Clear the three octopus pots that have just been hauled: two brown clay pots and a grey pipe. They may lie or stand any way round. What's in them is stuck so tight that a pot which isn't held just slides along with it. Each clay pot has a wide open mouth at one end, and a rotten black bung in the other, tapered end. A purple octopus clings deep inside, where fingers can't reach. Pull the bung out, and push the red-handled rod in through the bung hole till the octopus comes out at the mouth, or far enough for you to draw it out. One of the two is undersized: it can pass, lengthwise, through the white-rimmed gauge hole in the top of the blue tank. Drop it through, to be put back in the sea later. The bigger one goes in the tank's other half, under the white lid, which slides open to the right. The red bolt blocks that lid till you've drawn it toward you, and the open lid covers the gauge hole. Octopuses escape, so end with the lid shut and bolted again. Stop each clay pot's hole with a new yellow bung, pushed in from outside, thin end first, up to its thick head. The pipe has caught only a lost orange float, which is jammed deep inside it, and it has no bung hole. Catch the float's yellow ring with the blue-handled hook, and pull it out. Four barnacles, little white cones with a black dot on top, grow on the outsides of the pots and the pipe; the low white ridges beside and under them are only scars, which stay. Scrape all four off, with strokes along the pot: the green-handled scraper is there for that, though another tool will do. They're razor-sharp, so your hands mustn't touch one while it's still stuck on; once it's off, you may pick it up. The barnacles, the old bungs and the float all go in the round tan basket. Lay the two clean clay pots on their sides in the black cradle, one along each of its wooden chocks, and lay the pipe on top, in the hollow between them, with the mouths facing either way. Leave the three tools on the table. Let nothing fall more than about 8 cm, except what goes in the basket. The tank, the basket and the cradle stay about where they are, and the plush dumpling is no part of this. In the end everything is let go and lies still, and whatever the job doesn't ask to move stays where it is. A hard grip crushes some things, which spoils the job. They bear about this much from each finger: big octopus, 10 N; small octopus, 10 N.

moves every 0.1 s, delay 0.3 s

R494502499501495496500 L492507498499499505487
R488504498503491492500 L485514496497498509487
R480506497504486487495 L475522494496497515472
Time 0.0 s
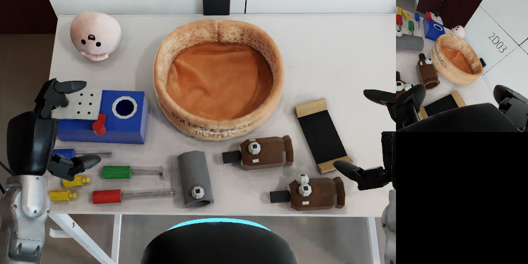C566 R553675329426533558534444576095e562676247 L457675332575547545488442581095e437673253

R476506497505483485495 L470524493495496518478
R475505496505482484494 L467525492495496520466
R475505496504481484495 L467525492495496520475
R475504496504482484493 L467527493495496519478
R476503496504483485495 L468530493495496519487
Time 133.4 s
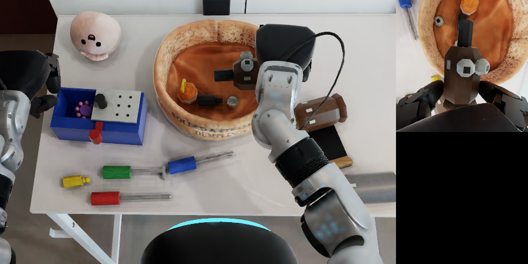C566 R525684358495599510492490599048e541660292 L437687350515599509520488597004e431653279

L504515501498502501500
L502513500
L501511500
L501510500
L502509500
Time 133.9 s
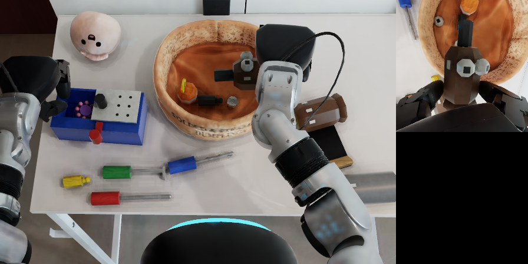C566 R525684358495599510492490599048e541660292 L439694351515599505522492597004e435655282

L502509500
L503510500
L502507500
L502504500
L502502500
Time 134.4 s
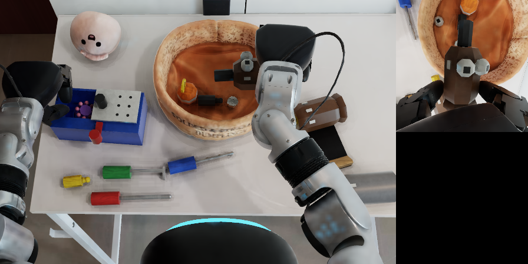C566 R525684358495599510492490599048e541660292 L438698351514599505522492597004e436656283

L503502500
L503502500
L503501500
L502501500
hold
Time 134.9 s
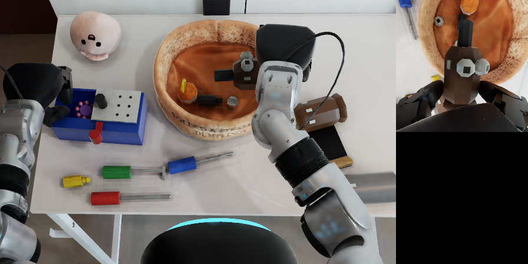C566 R525684358495599510492490599048e541660292 L438699351514599505522492597004e437656284

hold
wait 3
L503500500
L505500499
L507500499
L507502498
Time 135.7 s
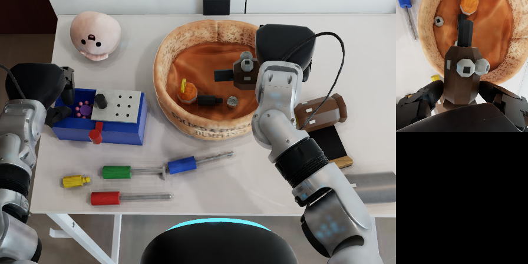C566 R525684358495599510492490599048e541660292 L439699351514599504523493597004e437657284

L505500498
L505498498
L504496498
L504495498
L502494498
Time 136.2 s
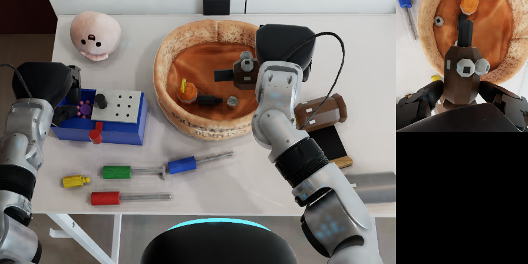C566 R525684358495599510492490599048e541660292 L442698351514599505523492597004e437657283

L502494498
L502494498
L502495498
L503495499
L503495499
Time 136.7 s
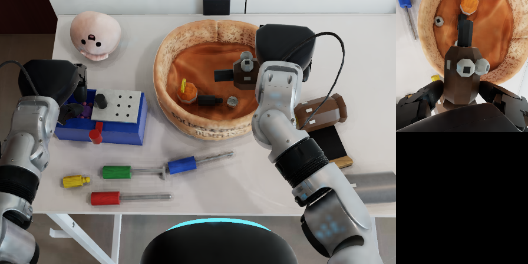C566 R525684358495599510492490599048e541660292 L445696351514599504525492597004e436657283

L503495498
L503495498
L500496499
L498498499
L496499499
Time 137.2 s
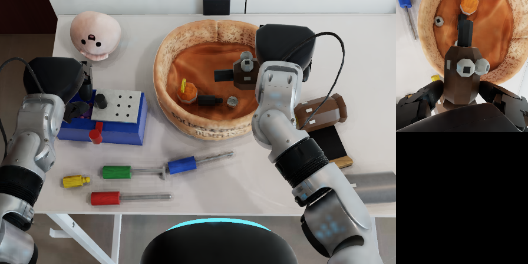C566 R525684358495599510492490599048e541660292 L448694350514599504524492597004e436657282

L497499499
L496499499
L496499499
L497500499
hold
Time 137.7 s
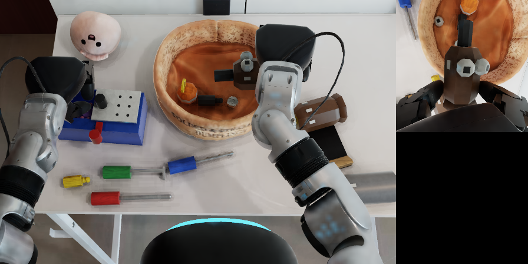C566 R525684358495599510492490599048e541660292 L448694350514599504524493597004e436657282

hold
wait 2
L491500501
L483500502
L483500502
L488501503
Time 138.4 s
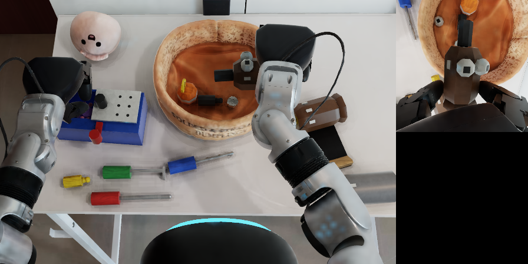C566 R525684358495599510492490599048e541660292 L447694350514599504523493597004e436657282

L491503504
L491504504
L495505503
L499507502
L501507503
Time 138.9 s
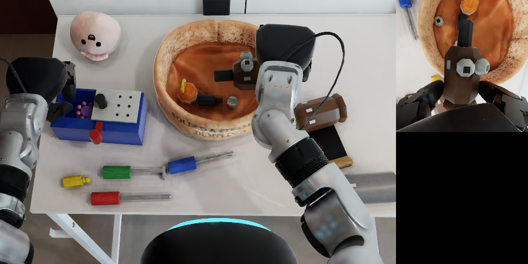C566 R525684358495599510492490599048e541660292 L440695351512599504523493597004e435656282

L502508503
L502508502
L502506501
L502503501
L503500502
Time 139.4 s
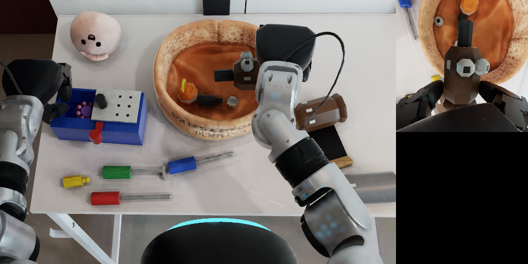C566 R525684358495599510492490599048e541660292 L438697351514599504522493597004e437656284

L504500502
L504500502
L504500501
L503500501
L502500501
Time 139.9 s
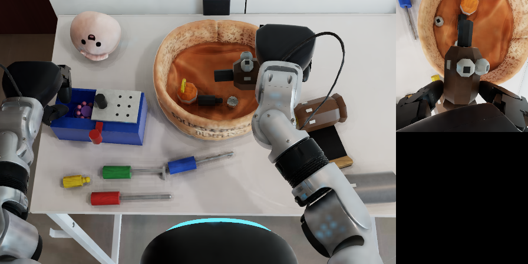C566 R525684358495599510492490599048e541660292 L438699351514599504522493597004e438656285

hold
hold
hold
hold
L501501500500503501500
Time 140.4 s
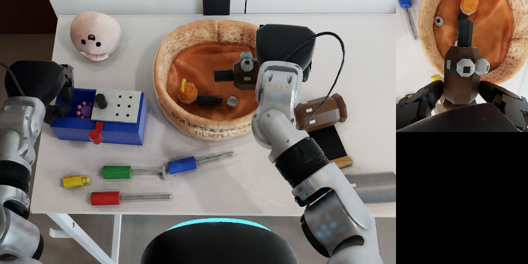C566 R525684358495599510492490599048e541660292 L439699352513599504523493597004e438656285

L502502499500506503500
L503503499500508505500
L502504498500509507500
L503503498500506505500
L505502498500503503500
L506500499
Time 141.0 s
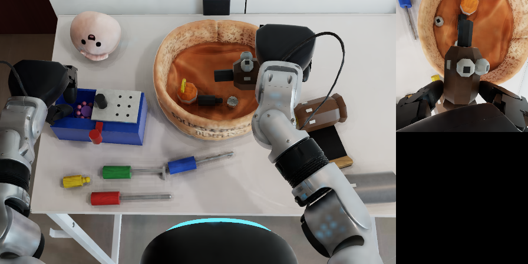C566 R525684358495599510492490599048e541660292 L440699352511599504530493595004e438656285

L505501498
L503502498
L502502498
L501502498
L501502498
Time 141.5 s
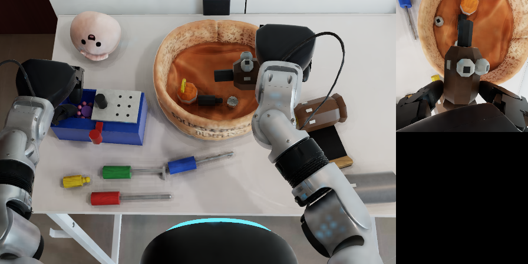C566 R525684358495599510492490599048e541660292 L442699352508600505533493594004e438656285

L501502498
L501502498
L500502498
L500502499
hold
hold
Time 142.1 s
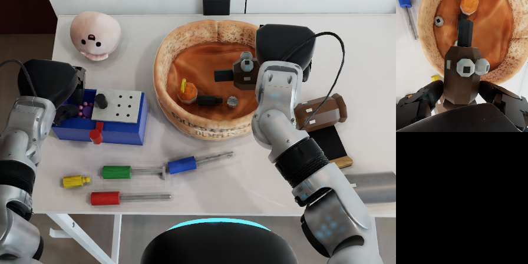C566 R525684358495599510492490599048e541660292 L442699352508600504533493594004e438656285

hold
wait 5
L502500499
L504500499
L506500499
L506499500
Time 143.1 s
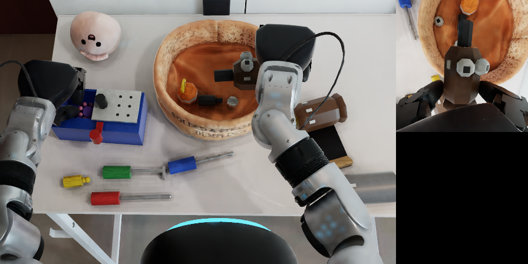C566 R525684358495599510492490599048e541660292 L442700351507600504533494594004e438656285

L506498501
L506498501
L504498501
L501498501
L500498501
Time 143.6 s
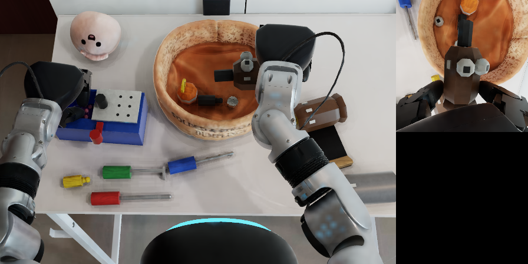C566 R525684358495599510492490599048e541660292 L445700351508600503534494594004e438657284

L499498501
L499498501
L499498501
L499498501
hold
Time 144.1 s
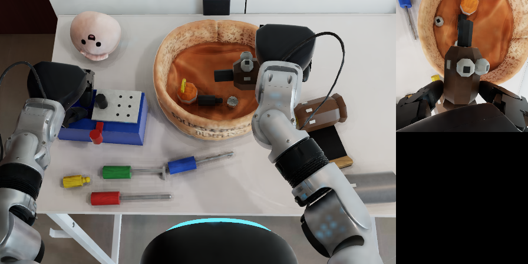C566 R525684358495599510492490599048e541660292 L446700351508600503534494594004e438657284

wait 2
L498487501
L497476500
L499467501500499499500
L505465501499498497500
L520477501498496495500
L530487501497495495500
L533495501497495495500
L524497501498496497500
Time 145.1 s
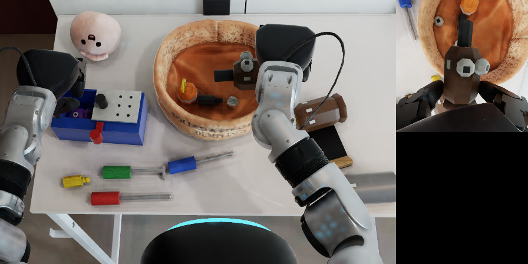C566 R525684358495599510492490599048e541660292 L445690351507600502532496594004e435654283

L519499500499497498500
L516499501
L516499501499499500500
L514499501
L512499501499499500500
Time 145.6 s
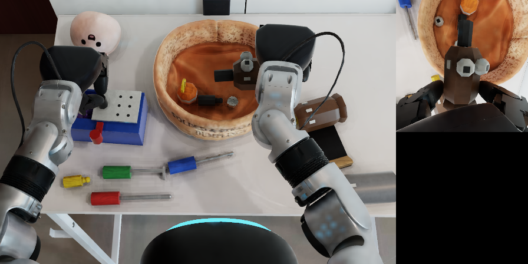C566 R525684358495599510492490599048e541660292 L456688350512599499526498596004e437656285

L511499501
L511499501500499499500
L510499501
L509499501
L506498501
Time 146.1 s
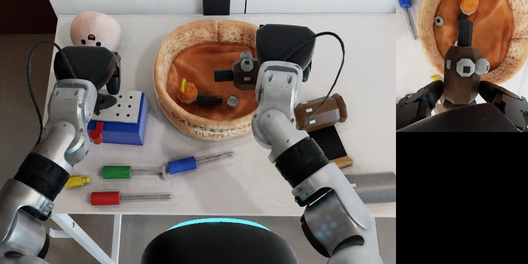C566 R525684358495599510492490599048e541660292 L461689350513599497524500597004e440657286

L504498501
L503498502
L503498502
L503498502
hold
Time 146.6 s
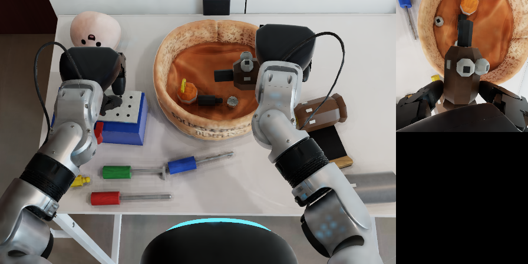C566 R525684358495599510492490599048e541660292 L462689350514599497523500597004e441657286

hold
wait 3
L498506500
L496512500
L496516500
L495518499
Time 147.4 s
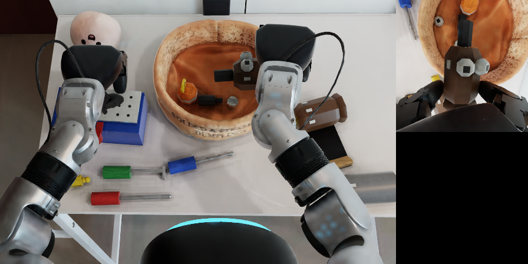C566 R525684358495599510492490599048e541660292 L463689350513599497524499597004e441657287

L487512499
L477507500
L470503501
L470502501
L477501500
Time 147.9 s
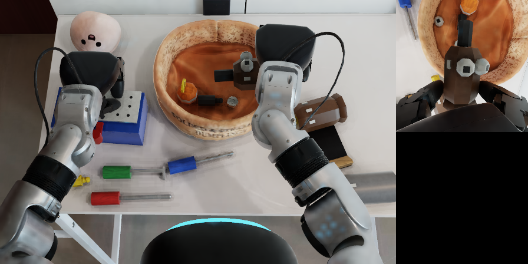C566 R525684358495599510492490599048e541660292 L460693351512599498525499597004e441658286

L482500501
L484499501
L483499502
L485498501
L488498501
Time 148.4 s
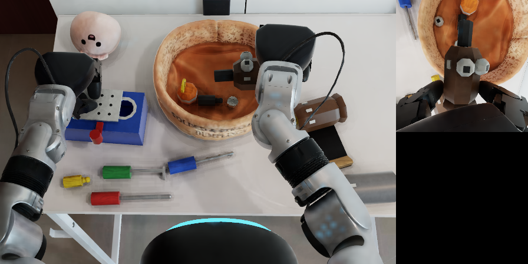C566 R525684358495599510492490599048e541660292 L450694351512599497525500597004e439656285

L490498501
L490498501
L489498501
L488497502
L491497501
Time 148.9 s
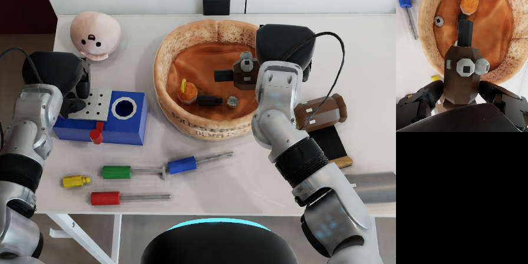C566 R525684358495599510492490599048e541660292 L446695352512599497526500597004e438655285

L494498501
L497497501
L497498501
L498498501
L497498501
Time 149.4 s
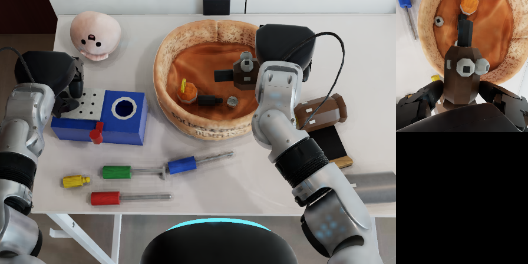C566 R525684358495599510492490599048e541660292 L443695352512599496525500597004e438654286

L498498501
L499498500
hold
hold
hold
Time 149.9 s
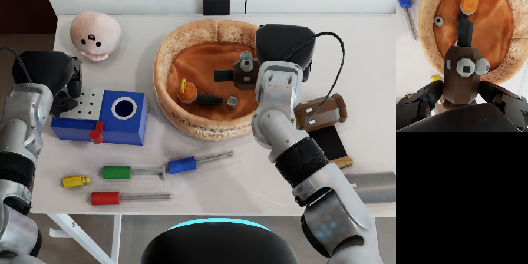C566 R525684358495599510492490599048e541660292 L443694352513599497525500597004e438654286

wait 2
L498502500
L495502500
L495501500
L498501500
L502490499499499500500
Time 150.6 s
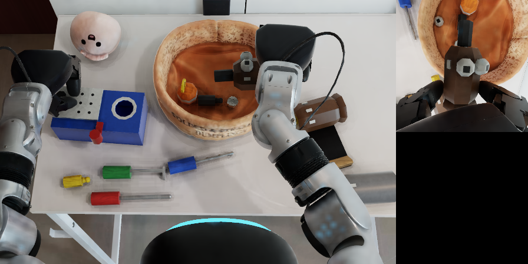C566 R525684358495599510492490599048e541660292 L442694352513599498524499597004e437654286

L506480499
L515475489499499496519
L522479478499500493519
L519484479500500493515
L521490478501500493529
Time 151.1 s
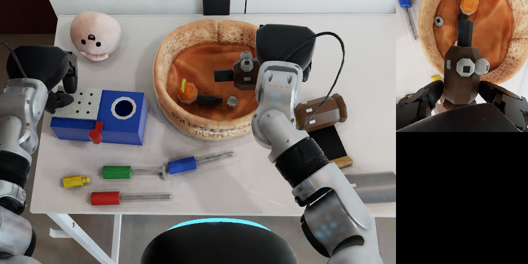C566 R525684358495599510492490599048e541660292 L442690352513599497524500597005e436653284

L521498473500499493526
L519501471500499494521
L516506479501499494514
L511513486501499494510
L505519494501499496507
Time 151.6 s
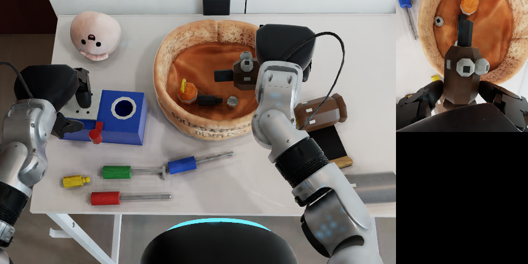C566 R525684358495599510492490599048e541660292 L450687340523597494523500597027e430655276

L503520498501500498506
L501513507501500500505
L501508511500500500505
L501503516
L501503517
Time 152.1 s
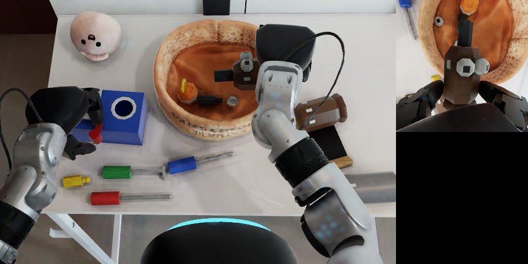C566 R525684358495599510492490599048e541660292 L454693335529595495521498598034e430658272

L500503511
L500503504
L500497498
L500491496
L501482496501499501496
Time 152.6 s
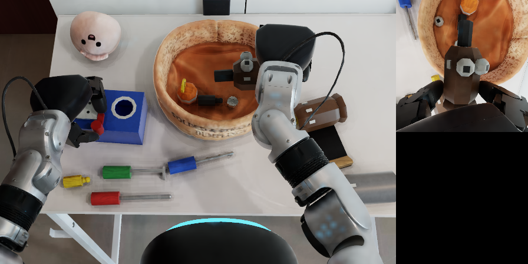C566 R525684358495599510492490599048e541660292 L454694341530595495521498598035e433659276

L500477497502497501500
L507482491504491499500
L513489485507486498500
L518498481508484499500
L517500483508486500500
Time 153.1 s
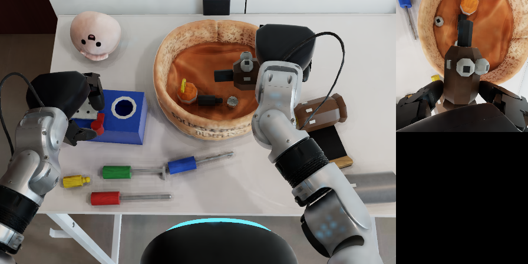C566 R525684358495599510492490599048e541660292 L455688340529596497519497598035e432658275

L514503485507489501500
L511504486505492501500
L507503491504495501500
L506502493504495501500
L506503493503496501500
